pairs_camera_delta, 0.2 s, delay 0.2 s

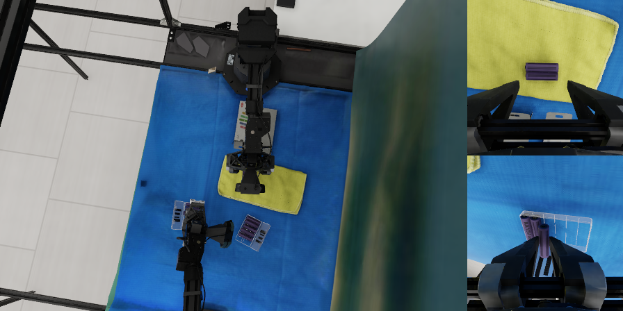R -138 200 1251, -15 -17 97, -18 97 14, 12. L 53 51 1259, -1 36 93, -100 -4 1, 65. Camera 1302, 0 -18 -98

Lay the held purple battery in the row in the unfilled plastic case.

R: position x=+0 y=+1 z=+7 rotation rx=-0.1 ry=+0.0 rz=+0.1 grip=-6 | L: position x=+3 y=+4 z=+23 rotation rx=+0.1 ry=+0.1 rz=+0.5 grip=+2
